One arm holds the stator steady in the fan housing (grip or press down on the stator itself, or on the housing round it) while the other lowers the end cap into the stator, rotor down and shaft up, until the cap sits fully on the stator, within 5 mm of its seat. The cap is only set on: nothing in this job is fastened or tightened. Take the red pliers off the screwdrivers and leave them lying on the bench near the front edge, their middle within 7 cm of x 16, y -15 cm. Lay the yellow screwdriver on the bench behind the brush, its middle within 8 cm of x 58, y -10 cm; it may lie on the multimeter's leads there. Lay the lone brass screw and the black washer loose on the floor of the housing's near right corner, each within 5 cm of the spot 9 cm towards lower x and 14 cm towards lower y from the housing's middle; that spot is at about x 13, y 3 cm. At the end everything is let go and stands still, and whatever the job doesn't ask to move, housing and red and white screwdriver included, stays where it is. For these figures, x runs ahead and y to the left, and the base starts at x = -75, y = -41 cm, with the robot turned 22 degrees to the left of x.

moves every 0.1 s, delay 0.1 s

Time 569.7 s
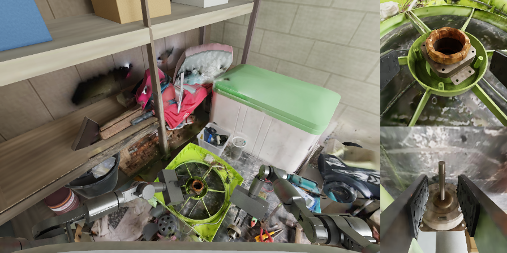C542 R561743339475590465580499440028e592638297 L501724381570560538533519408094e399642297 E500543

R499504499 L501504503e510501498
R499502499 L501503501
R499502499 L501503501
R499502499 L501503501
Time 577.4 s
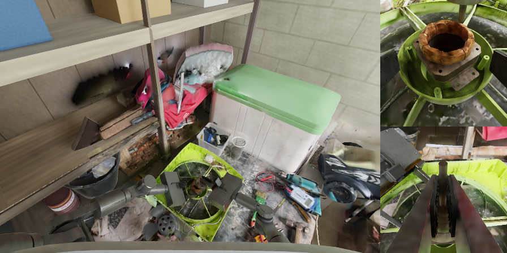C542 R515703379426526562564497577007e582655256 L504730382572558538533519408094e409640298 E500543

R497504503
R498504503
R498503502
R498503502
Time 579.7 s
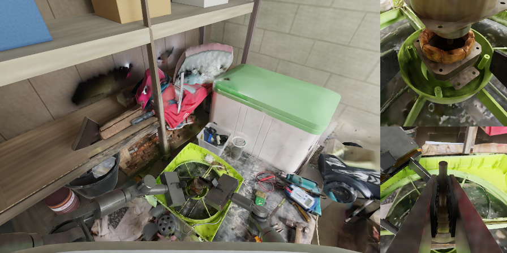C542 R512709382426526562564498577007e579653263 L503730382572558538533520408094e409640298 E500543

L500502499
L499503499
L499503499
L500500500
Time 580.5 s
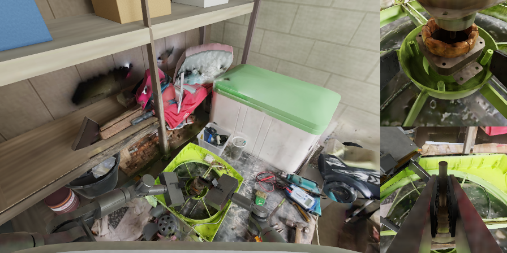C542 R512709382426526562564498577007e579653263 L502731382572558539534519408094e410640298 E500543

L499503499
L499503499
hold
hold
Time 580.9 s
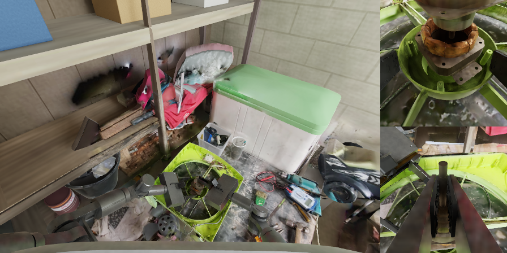C542 R512709382426526562564498577007e579653263 L503731382572558538534519408094e410640298 E500543

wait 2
R500502500501500501494
R501503501502500502494
hold
R499501501
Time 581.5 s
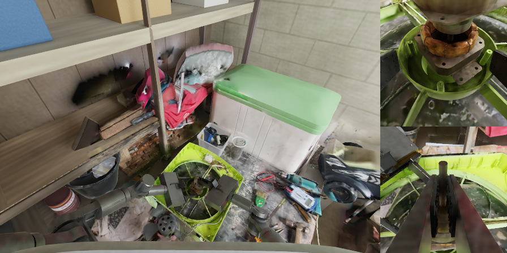C542 R512710382426524563564497577007e579653264 L503731382572558538534519408094e411640298 E500543

R499503500
R499503500
R500502501
R500502501
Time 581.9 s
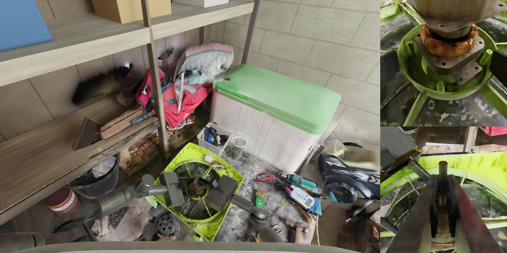C542 R512711382426524563564497577007e579652265 L503731382572558538534519408094e411640298 E500543

R500503501
R499503501
R499503501
R499502500
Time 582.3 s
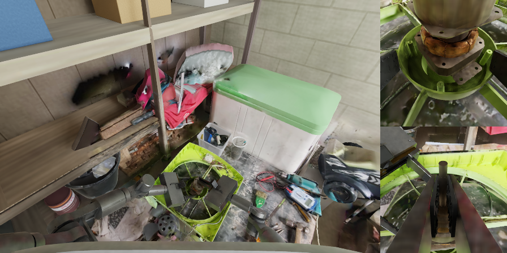C542 R512712382426524563564497577007e578652267 L503731382572558538534519408094e411640298 E500543

R499502500
R500503501
R500503501
R499503500
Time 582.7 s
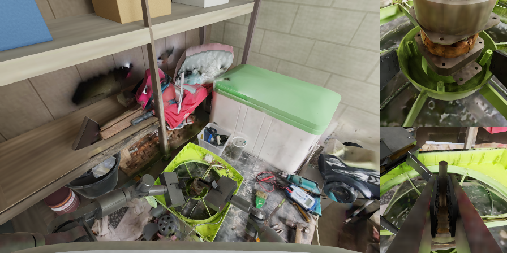C542 R512714382426524563564497577007e578651268 L503731382572558538534519408094e411640298 E500543

R499503500
R499503501
hold
R500501501
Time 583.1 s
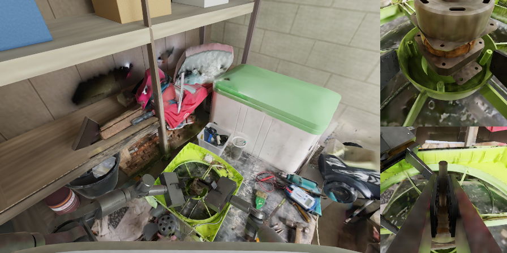C542 R512715383426524563564497577007e578651269 L503731382572558538534519408094e411640298 E500543

R500503500
R500503500
R499502501
R499502501
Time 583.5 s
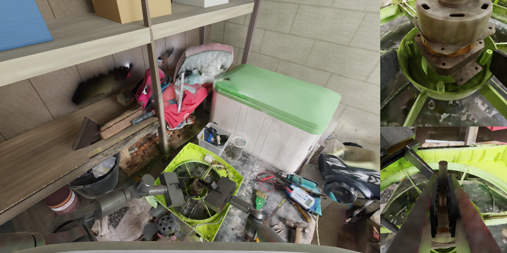C542 R511716383426524563564497577007e578650271 L503731382572558538534519408094e411640298 E500543

R500503500
R500503500
R499503501
R499503501
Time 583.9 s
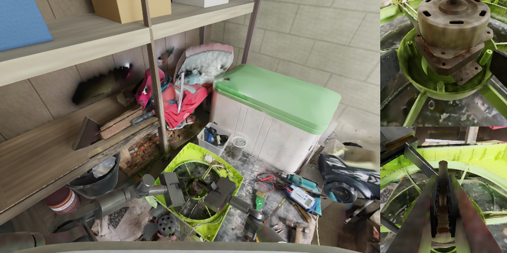C542 R511717383426524563564497577007e578650272 L503731382572558538534519408094e411640298 E500543

R499502501
R500502501
R500503500
R500503500
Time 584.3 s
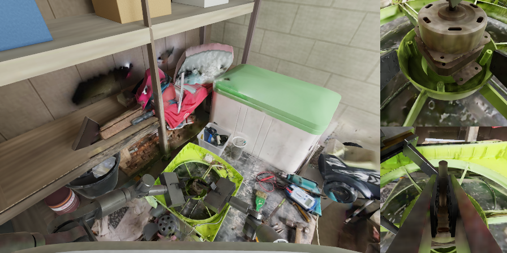C542 R511719383426524563564497577007e578649274 L503731382572558538534519408094e411640298 E500543

R499502501
R500503501
R500503501
R500502501
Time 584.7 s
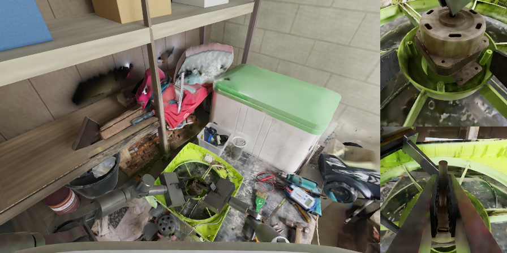C542 R511720383426524562564497577007e578648276 L503731382572558538534519408094e411640298 E500543

R499502501
R499503501
R500503501
R500503501
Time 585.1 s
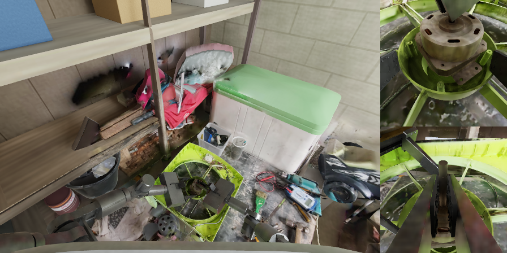C542 R510721383425523562564497577007e578646279 L503731382572558539534519408094e411640298 E500543

R500502501
R500500500
hold
hold
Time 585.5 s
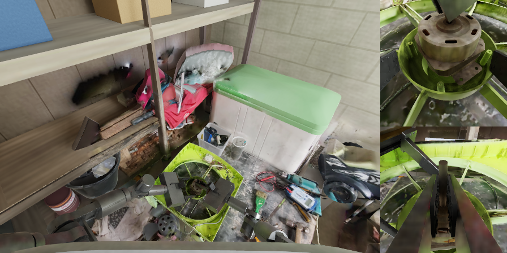C542 R510721384426523563564497577007e578645281 L503731382572558539534519408094e411640298 E500543

hold
hold
R500501500500500500525
R500501500500500500525
R500500500500500500511
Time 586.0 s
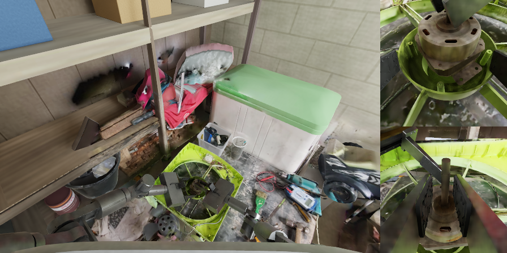C542 R510721384425523562564497577026e578645282 L503731382572558539534519408094e411640298 E500543

hold
hold
hold
R504493497 L499493500498498500500
R509485493 L498485501497496500500
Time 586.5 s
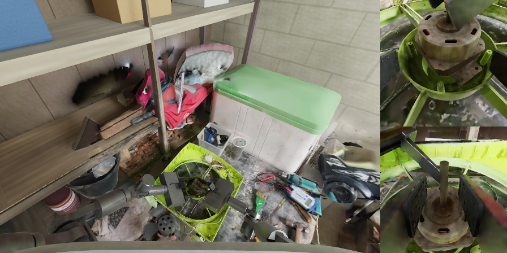C542 R510719384425522563564497577031e579646279 L503731382572558539535518408094e409640298 E500543

R514482485495499498500 L496481500498495500500
R519479483489500497500 L496477500497494500500
R517484486486500495500 L497479500498496500500e494516475
R514492489484499494500 L497486500499497501500e502515477
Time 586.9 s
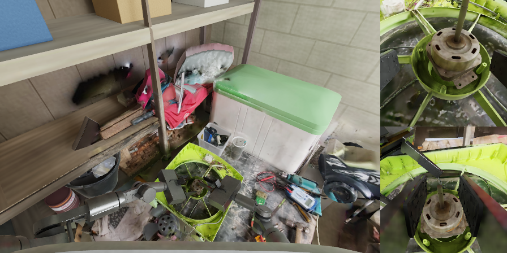C542 R517711379426531560565507576031e583654262 L501723383569560541542513410094e399641297 E500543

R514493493485498495500 L498492499498497500500
R513494494485498495500 L499491500499498500500
R512494494484500494500 L499492500498497500500
R512492494484501494500 L499492500498497499500
